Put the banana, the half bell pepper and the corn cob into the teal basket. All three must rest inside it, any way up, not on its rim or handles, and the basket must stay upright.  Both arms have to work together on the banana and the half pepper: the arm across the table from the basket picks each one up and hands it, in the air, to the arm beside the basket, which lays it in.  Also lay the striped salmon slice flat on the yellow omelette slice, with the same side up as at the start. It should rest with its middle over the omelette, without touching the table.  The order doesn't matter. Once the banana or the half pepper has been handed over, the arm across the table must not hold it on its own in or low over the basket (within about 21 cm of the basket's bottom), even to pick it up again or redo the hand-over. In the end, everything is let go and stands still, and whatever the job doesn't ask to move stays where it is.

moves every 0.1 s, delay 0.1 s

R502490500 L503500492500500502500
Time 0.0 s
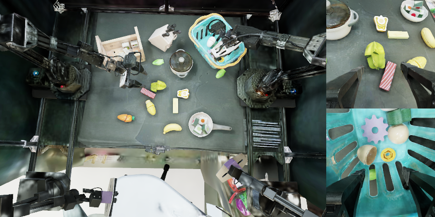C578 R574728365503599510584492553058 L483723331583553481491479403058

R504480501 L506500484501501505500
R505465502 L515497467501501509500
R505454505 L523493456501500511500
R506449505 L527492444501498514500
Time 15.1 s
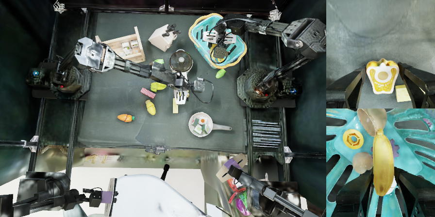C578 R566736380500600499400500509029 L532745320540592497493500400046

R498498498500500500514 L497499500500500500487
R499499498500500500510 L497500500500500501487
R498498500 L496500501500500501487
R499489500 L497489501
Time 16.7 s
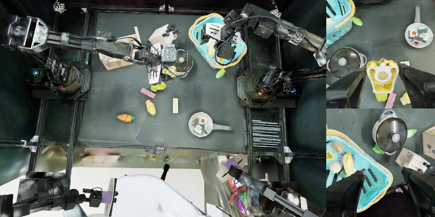C578 R546692358463593500407463507057 L512687327572570497495500400044

R453451454502499527500 L480472511500499491490
R452449454502499528500 L489489507500500496490
R453448454502498528500 L495500505
R453456459502498525500 L499505503
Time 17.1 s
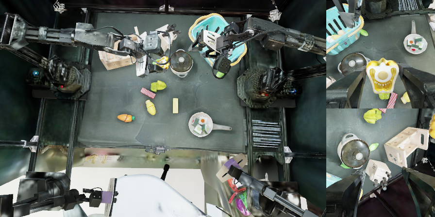C578 R530678342438578501422438505057 L505676330579561496496500400044

R453463464501499523500 L500506503
R460482478501499515500 L500506502
R468495490501500509500 L500506502
R481498500500501504500 L500506503
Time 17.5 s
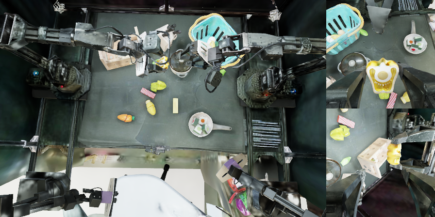C578 R515671331423564502436423502057 L505676330579561496496500400044

R489495501499501503500 L500504502
R494490500499500503500 L500502501
R495489500500500503500 L501502501
R495490500500500503500 L501503500
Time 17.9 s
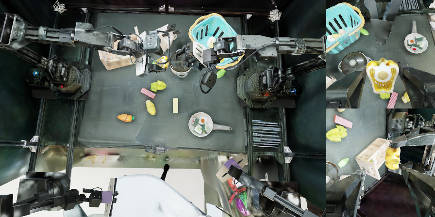C578 R513672331423563502437423502057 L505676331579561497496500400044

R496491500 L500502500
R497493501
R498496501
R498497501
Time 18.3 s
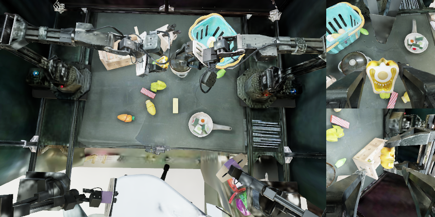C578 R513670331421562502438421502057 L505677331579561497496500400044

hold
hold
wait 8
R495505503500502500500
R490510507500503500500
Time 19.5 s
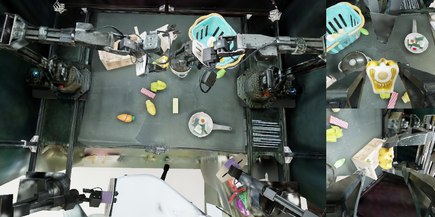C578 R512669331421561502439421502057 L505677331579561497496500400044

R481518507
R473524506
R474522505
R478516504
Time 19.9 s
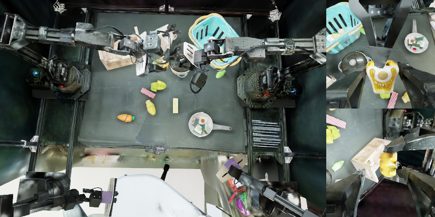C578 R505676333421562503438421504057 L505677331579561497496500400044

R488508502
R495503502
R499499502
R500498502
